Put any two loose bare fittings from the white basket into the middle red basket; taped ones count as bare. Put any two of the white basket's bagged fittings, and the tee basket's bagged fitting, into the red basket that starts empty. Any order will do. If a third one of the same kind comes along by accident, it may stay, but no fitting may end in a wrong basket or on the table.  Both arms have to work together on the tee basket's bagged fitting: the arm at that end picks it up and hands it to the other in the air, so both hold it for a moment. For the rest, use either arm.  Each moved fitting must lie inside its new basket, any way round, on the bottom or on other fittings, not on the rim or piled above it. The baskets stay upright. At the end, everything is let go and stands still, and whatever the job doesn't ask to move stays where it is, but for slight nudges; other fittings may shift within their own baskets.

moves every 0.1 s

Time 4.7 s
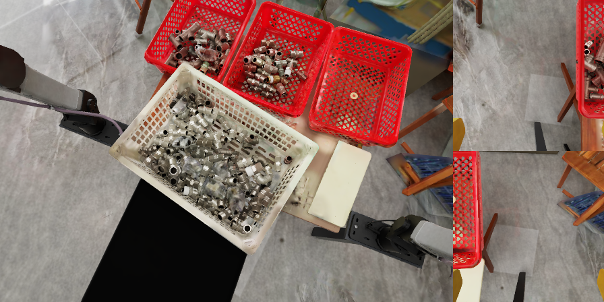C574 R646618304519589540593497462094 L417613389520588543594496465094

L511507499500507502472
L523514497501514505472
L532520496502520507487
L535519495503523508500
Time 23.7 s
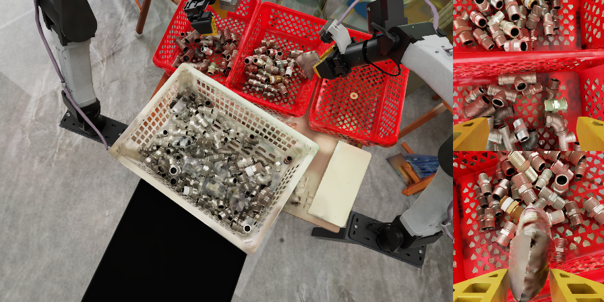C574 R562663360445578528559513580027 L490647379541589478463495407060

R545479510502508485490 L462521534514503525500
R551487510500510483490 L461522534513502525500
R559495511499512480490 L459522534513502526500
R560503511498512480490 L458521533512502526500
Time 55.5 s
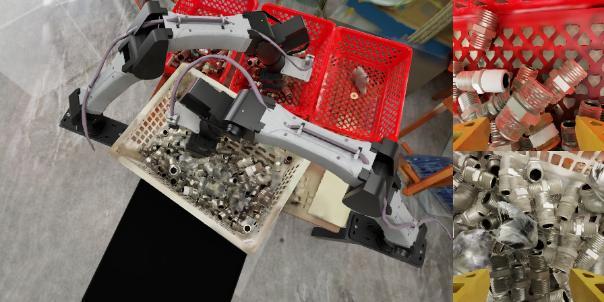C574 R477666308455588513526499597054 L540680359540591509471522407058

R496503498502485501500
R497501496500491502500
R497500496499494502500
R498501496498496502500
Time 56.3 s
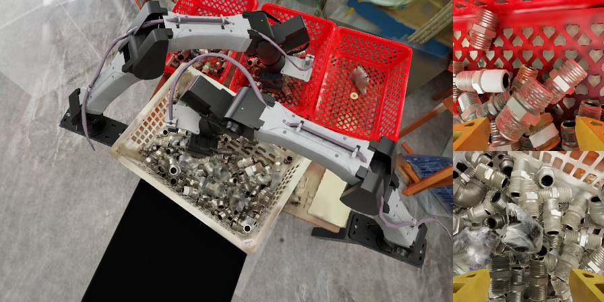C574 R476666307452588509515498599054 L540680359540591509471522407058

R500502500
R501502500
hold
hold
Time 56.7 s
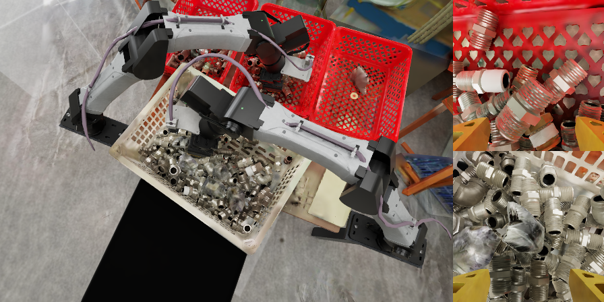C574 R476666307453588509515498599054 L540680359540591509471522407058

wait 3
R490509500501505502500 L496485499
R479518499501510503500 L493471498
R484520498500510501500 L495471498
R489527494499508498500 L494459503501500497500
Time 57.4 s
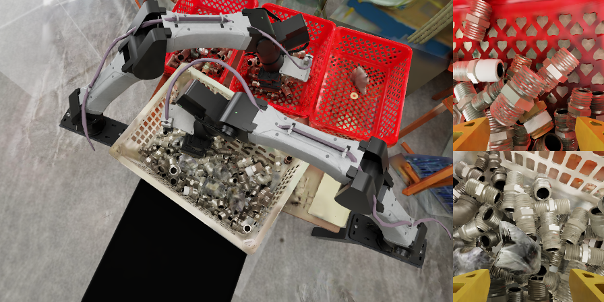C574 R471670309450586512520499598054 L537678358536593508470520407058

R487524496500507499500 L488449506501499497500
R490518497500506500500 L490449507502499496500
R490521498500504499500 L487451515501498495500
R488520499501503499500 L480459519501498496500
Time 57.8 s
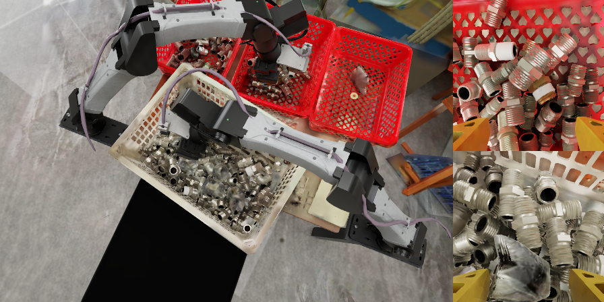C574 R468676309450586513524500597054 L533668361535593509472520406058

R490513499 L473467522500498499500
R493508497 L468472522498498501500
R496507495 L466478519497499502500
R497506495 L466481517497499502500
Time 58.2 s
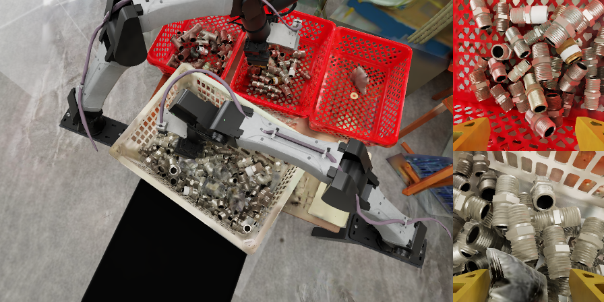C574 R467677310450586513525499597054 L525661370533594510477519404058

R497506495501501499460 L466482516497500503500
R497506495501501499460 L466480515497500503500
R500506500501502499463 L468480516497500502500
R501506501500502499463 L470478516497500500500
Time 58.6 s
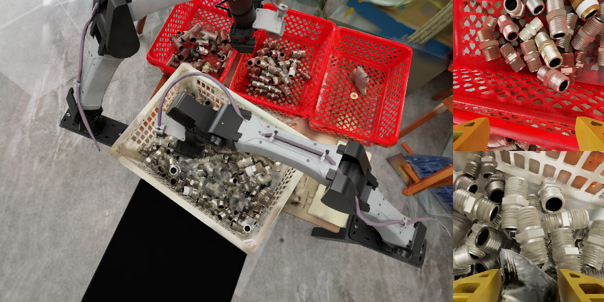C574 R466677308450586514524499597038 L514658377527596509480515403058

R501506501500502499463 L480481509
R501506501 L490483501499502498500
R503498501 L495488494499503498500
R505490500 L498490492499504498500
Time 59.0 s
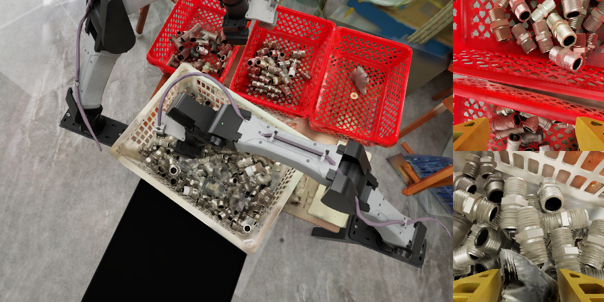C574 R466677308450586514525499597038 L510656381526596509482514403058

R508480499 L499490493499503498500
R509472499501500501490 L499490493499503498500
R509466498 L499491494499502498500
R511461498 L499493495
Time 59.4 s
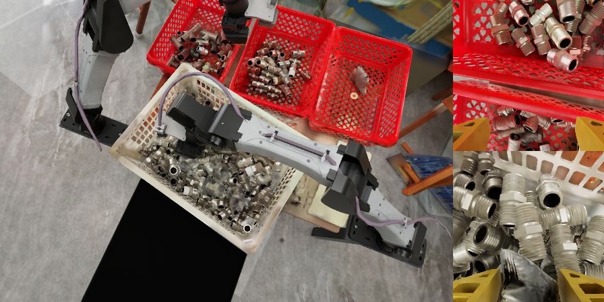C574 R467677308452587514526498597038 L510653380529595508480514403058

R511458498501500503490 L499498496
R508455499502500505490 L498504497
R506454499502499506490 L499506498
R506452499502499506490 L500504499
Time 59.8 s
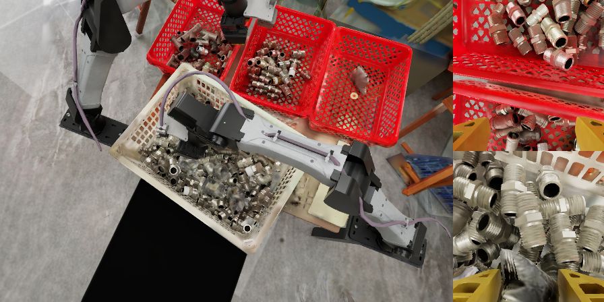C574 R469676307454588514526498597038 L510653379529596507480513403058

R505451499502499506490
R505450499502499507490
R503448500503499508490
R502448500503499508490
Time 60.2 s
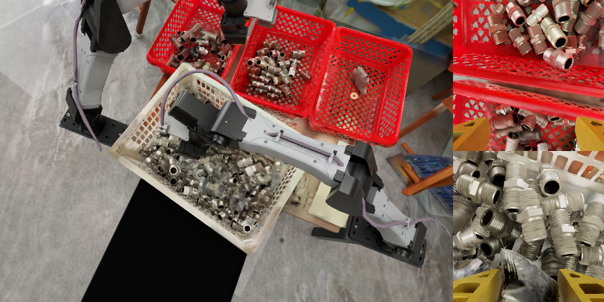C574 R470674307454588514526498597038 L510653379529596507480513403058

R502452500503499508490
R503456500502499507490
R503457500502499507490
R502458500502499507490
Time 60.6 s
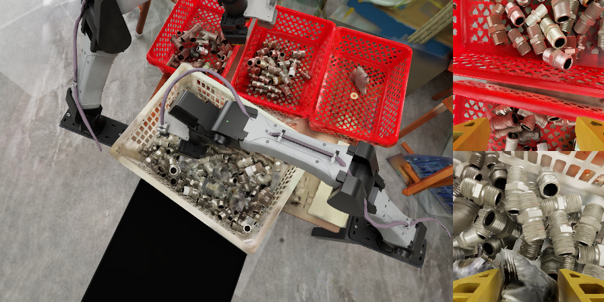C574 R470673307454587514526498597038 L510653379529596507480513403058

R502458500502499507490
R502461500502499506490
R502470500502499505490
R501483500501499503490
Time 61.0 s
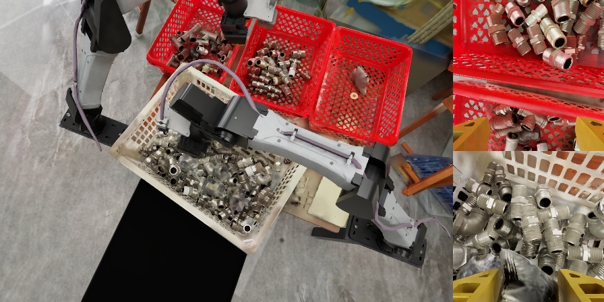C574 R470662307449585516526497596038 L510653379529596507480513403058

R500495500
R500503500
R500505500
R500505500
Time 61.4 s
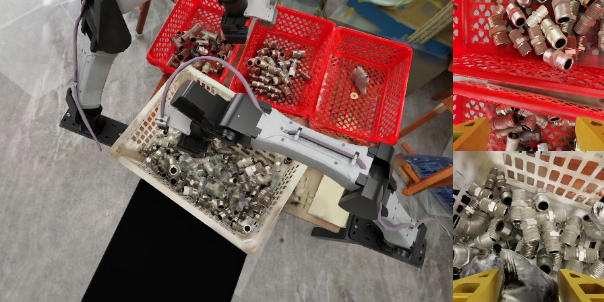C574 R470661307448584516526497597038 L510653379529595507480513403058

R500505499
R500505499 L500502500
R500505500 L500502500
R500505499 L500502500
R500504500 L500502500
R500504500 L500502500
R500504500
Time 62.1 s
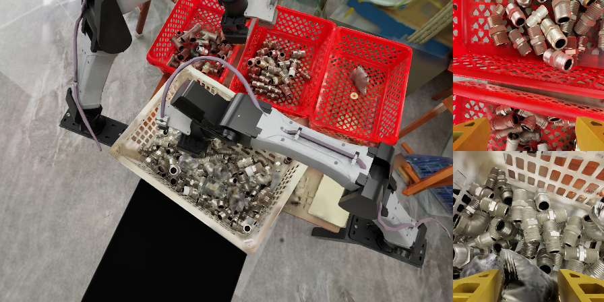C574 R470661307448584516526497597038 L510653379529596507480513403058

R499504500
R499504500
R499504500
R499503500
R499503500
R512499505499503499490
R525495509498506498490
R537489513498509497490
R540470517499511501490
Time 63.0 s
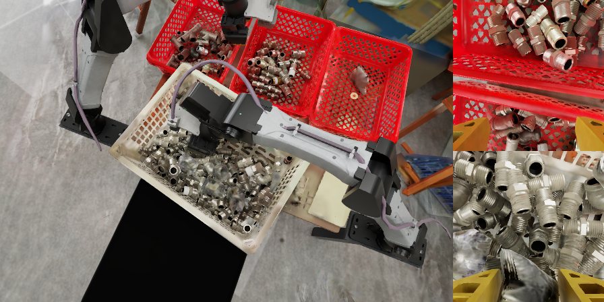C574 R479669309456589514530500596038 L510653379529596507480513403058

R540454518501512504490
R540451516501512504490
R541458515500512502490
R543467514500513500490
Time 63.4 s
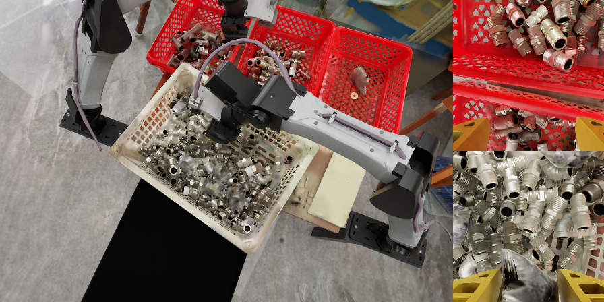C574 R492660314458589517540501592038 L510653379529596507480513403058

R543472514499513500490
R544472514500513500490
R544469515500512500490
R544468515501512500490
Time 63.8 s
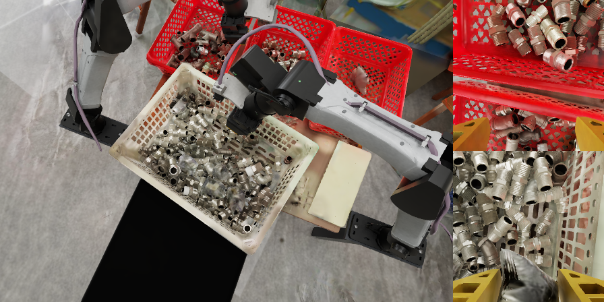C574 R506656318463591518550503587038 L510653379529596507480513403058

R543469515501512500490
R544472514501512499490
R544475513500512499490
R545476513501512499490
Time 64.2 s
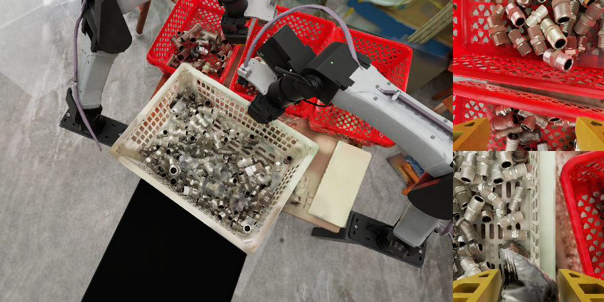C574 R519652323468593518559504580038 L510653379529596507480513403058

R545478513501512499490
R545479513501512499490
R546481513501512499490 L495500488500499501476
R546483513501512498490 L491500475499499502476
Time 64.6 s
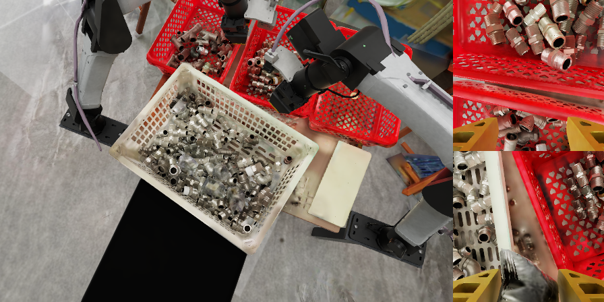C574 R534649328473594519568505573038 L509656377526596506479512403040

R546485512501512498490 L486497464499498502489
R545486511501511498490 L486482462500496499500
R546491511501511497490 L486472464502495497500
R546494511501511497490 L486473465502494497500
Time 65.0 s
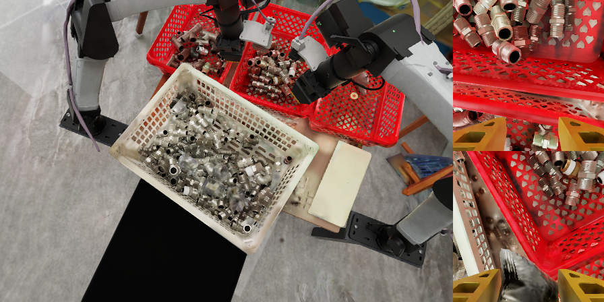C574 R548649333478596519577505563038 L505657364521598503479508403035

R545499510501511497490 L485479465501494498500
R544503509500510496490 L485484465500493499500
R542507509501510496490 L484485465500493499500
R539510509502510496490 L484484465500493499500
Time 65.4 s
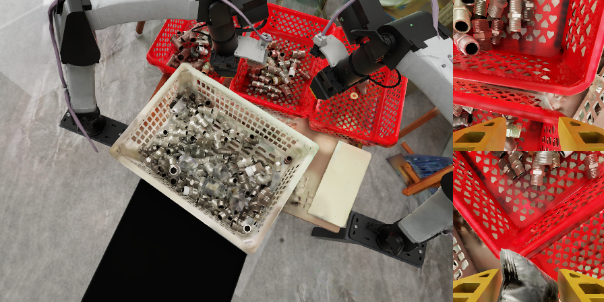C574 R561655337483597517585505553038 L501656351517598503481506402035

R537514508501510496490 L483484465500493499500
R536515508501509496490 L482484464500493499500
R535517509502510496490 L481487464499493500500
R534521508501510495490 L481489464499493500500
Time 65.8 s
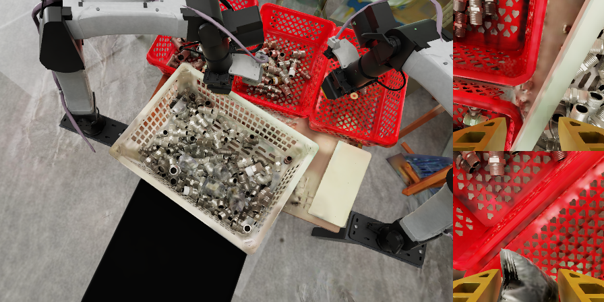C574 R572663340488598517590504544038 L497655338515599502484504401035

R534523507500510495490 L481492465499493500500
R534525507499510495490 L480495466499493500500
R535529508498511494490 L480496466499493500500
R535534507496511494490 L481497466499492500500
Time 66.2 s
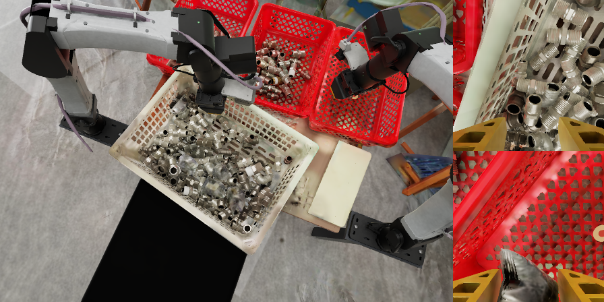C574 R582670343492598517594501535038 L491656325511599501487502401035

R534537506496511494490 L482498466499492500500
R534536506496512494490 L483499467499492500500
R531534505497511494490 L483499467499492500500
R528534504497510495490 L484499467499492499500
